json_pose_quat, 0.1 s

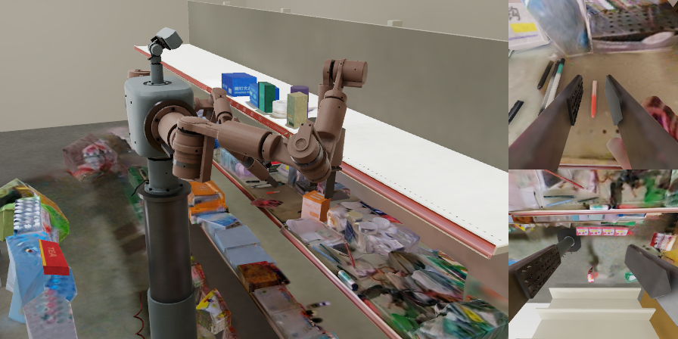R 336 -489 312, -2 0 -100, -1 -100 0, 82. L 502 198 52, 72 5 -70, 0 -100 -7, 28. Camera -335 -1656 852, 35 87 -34, 93 -37 0
{"right": {"position": [0.336, -0.489, 0.312], "rotation": [0.002, -1.000, 0.004, 0.010], "gripper": 0.082}, "left": {"position": [0.502, 0.198, 0.052], "rotation": [0.032, -0.921, 0.014, -0.389], "gripper": 0.028}}

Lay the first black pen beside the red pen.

{"left": {"position": [0.501, 0.197, 0.052], "rotation": [0.031, -0.921, 0.014, -0.388]}}
